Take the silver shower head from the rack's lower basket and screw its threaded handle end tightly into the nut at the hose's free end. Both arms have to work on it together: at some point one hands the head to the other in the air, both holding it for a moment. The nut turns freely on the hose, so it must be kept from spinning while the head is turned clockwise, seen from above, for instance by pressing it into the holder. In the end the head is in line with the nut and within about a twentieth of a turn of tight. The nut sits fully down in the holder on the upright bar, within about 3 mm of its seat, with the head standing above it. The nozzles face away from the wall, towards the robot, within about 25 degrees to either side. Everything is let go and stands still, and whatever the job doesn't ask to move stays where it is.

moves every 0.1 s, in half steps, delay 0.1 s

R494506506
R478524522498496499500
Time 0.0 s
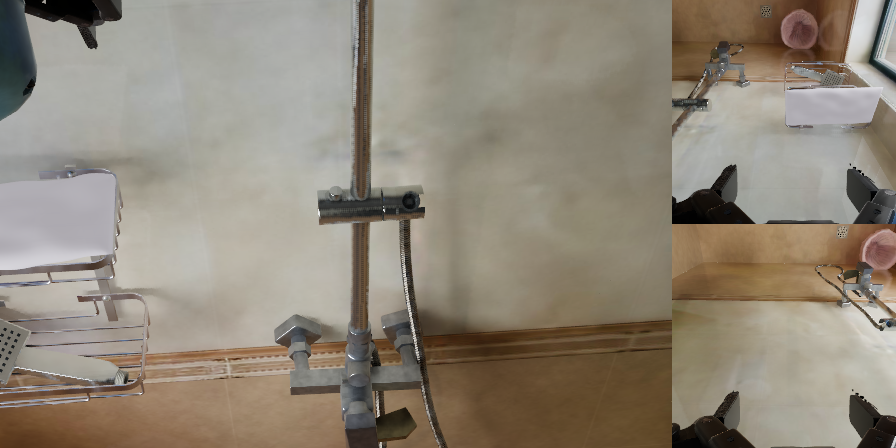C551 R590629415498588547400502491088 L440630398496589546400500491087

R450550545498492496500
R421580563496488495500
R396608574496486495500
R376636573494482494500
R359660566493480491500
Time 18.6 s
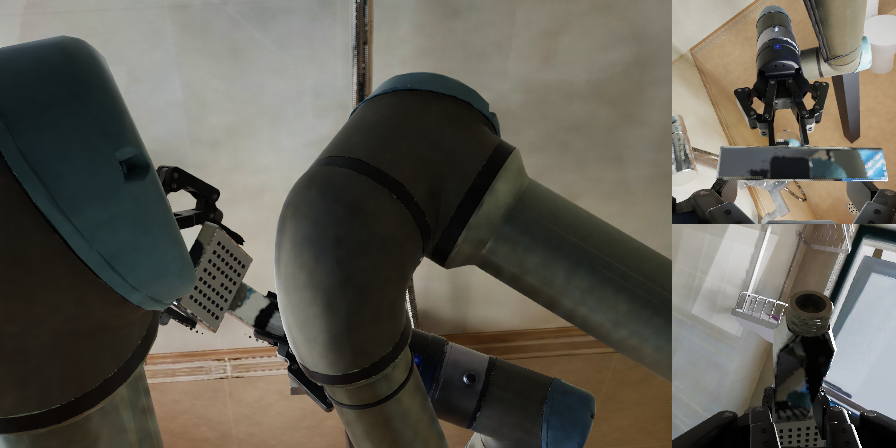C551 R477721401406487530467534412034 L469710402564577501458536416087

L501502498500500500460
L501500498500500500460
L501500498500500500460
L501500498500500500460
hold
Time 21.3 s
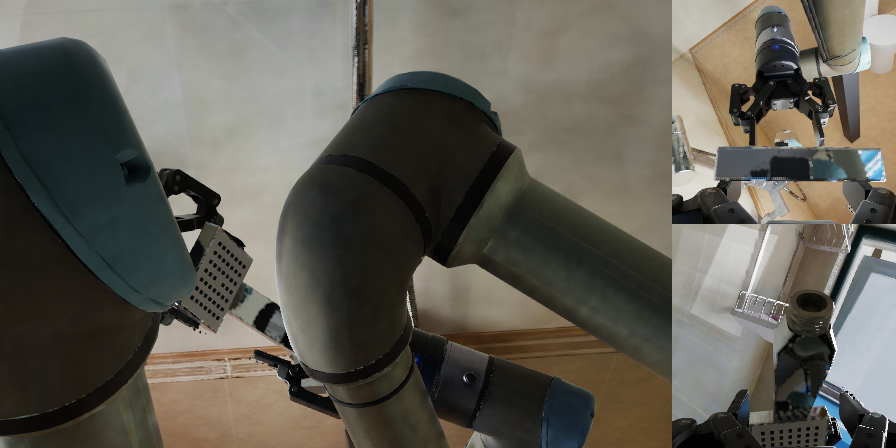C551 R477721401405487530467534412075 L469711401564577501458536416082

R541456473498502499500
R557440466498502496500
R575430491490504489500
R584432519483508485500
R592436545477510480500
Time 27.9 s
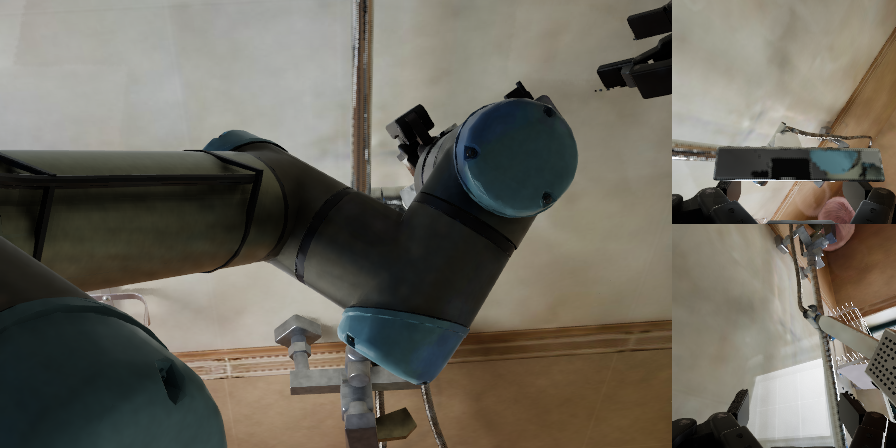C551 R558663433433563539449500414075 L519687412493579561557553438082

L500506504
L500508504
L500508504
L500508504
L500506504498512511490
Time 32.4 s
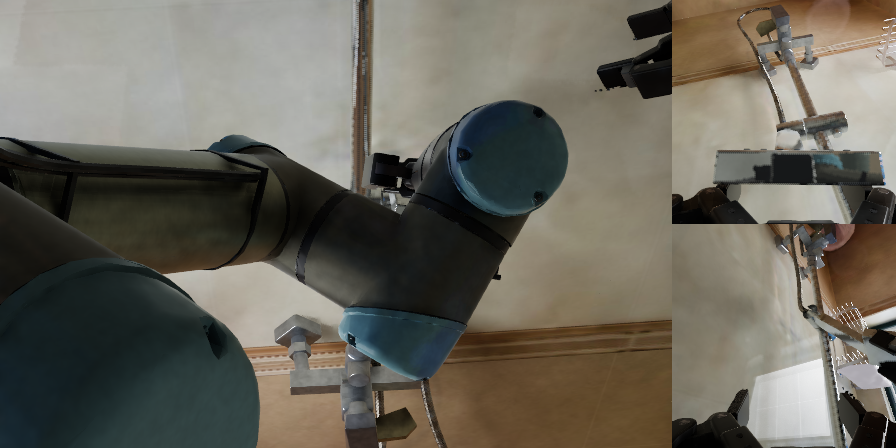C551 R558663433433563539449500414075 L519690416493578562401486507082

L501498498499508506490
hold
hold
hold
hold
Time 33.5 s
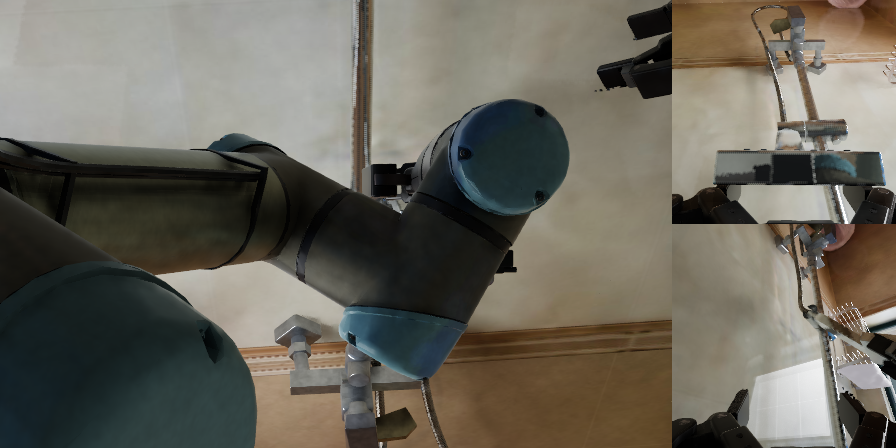C551 R558663433433563539449500414075 L519689416493578562400496494082

hold
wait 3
L500504500
hold
L500502500499500502514
L500502500499500502505
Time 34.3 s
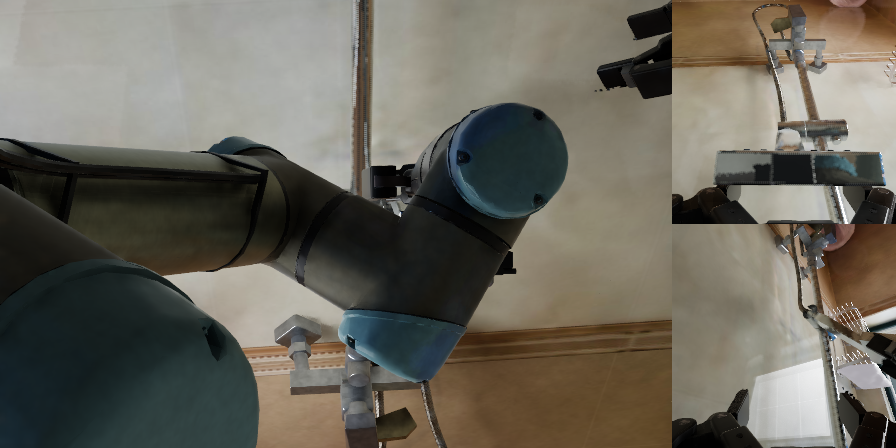C551 R558663433433563539449500414075 L519689416493578562400496494082

L500502500500500500505
hold
hold
hold
hold
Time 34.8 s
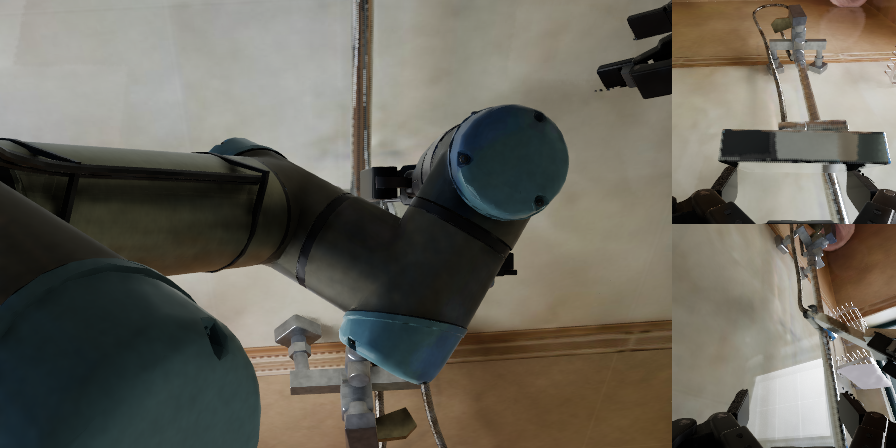C551 R558663433433563539449500414075 L519690416493578562400496494087

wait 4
L501490494
L501482487
L505458468
L507440456
L508426442
L508422442
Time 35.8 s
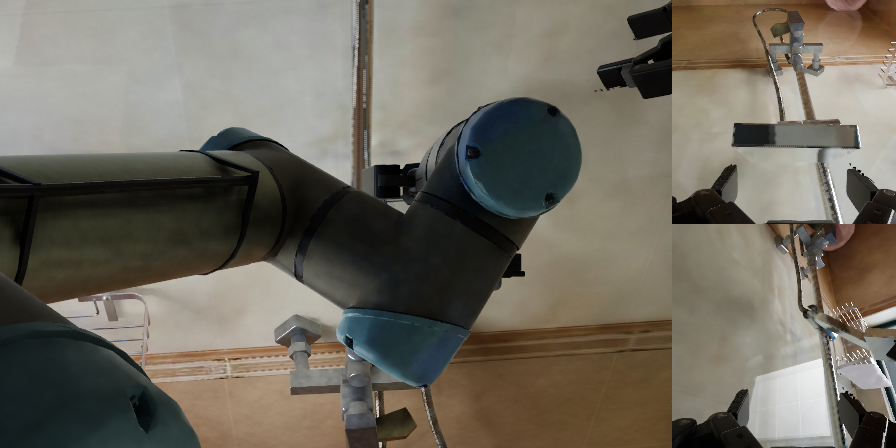C551 R558663433433563539449500414075 L519684411493578562400496494087

L508434451
L507448465
L504474481
L504486493
L503496499
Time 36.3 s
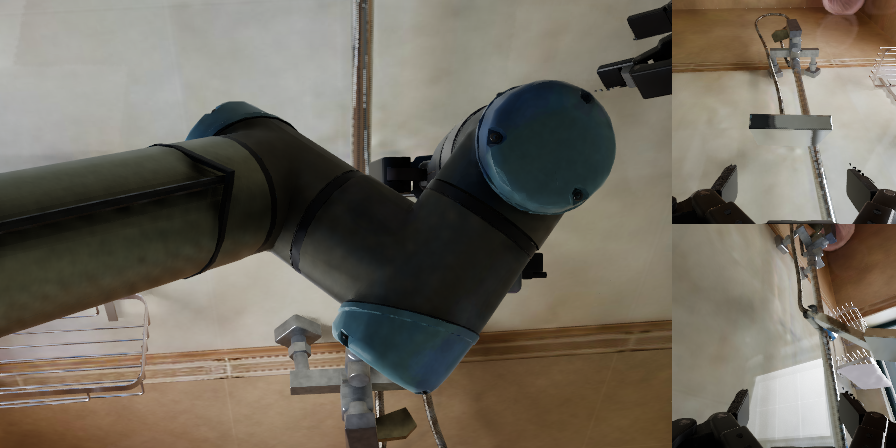C551 R558663433433563539449500414075 L520672401493578562400496494087

L502496501
hold
hold
hold
hold
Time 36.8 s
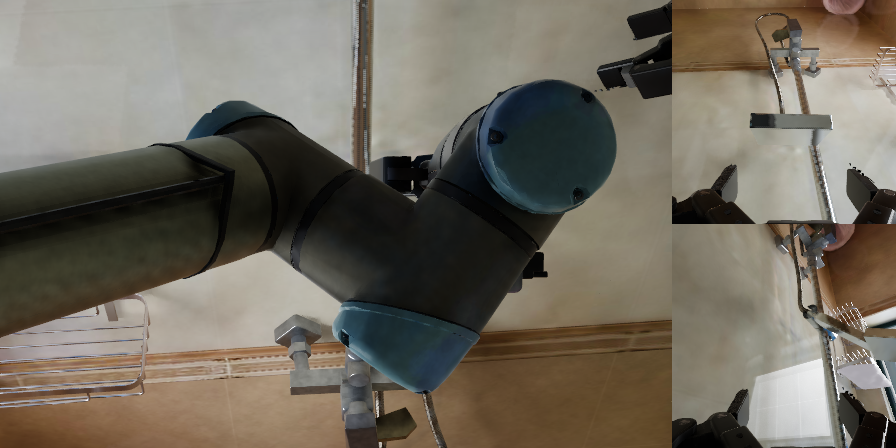C551 R558663433433563539449500414075 L521671401493578562400496494087

hold
hold
hold
hold
hold
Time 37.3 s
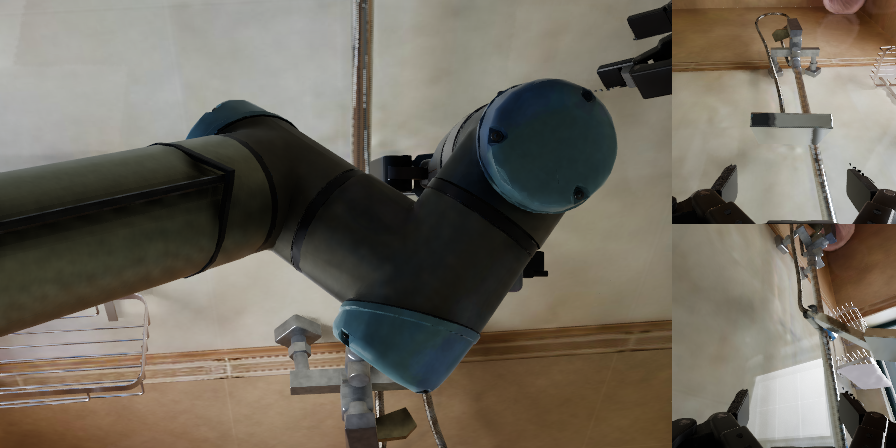C551 R558663433433563539449500414075 L521671401493578562400496494087

hold
hold
hold
hold
hold
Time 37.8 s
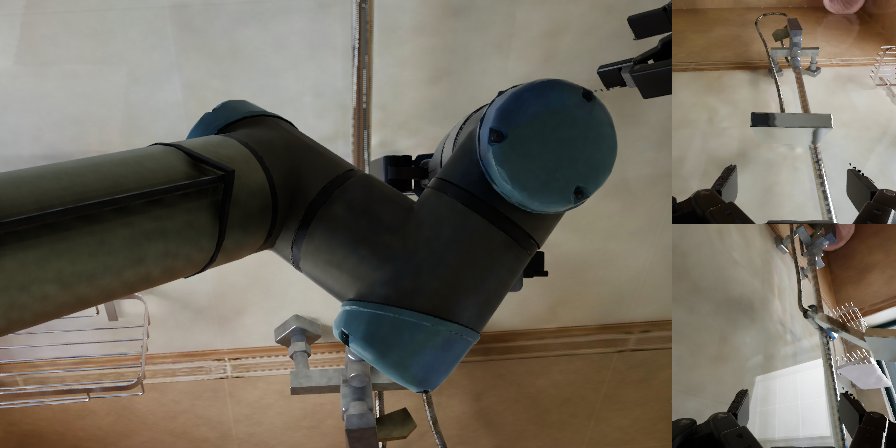C551 R558663433433563539449500414075 L521671401493578562400496494087

done
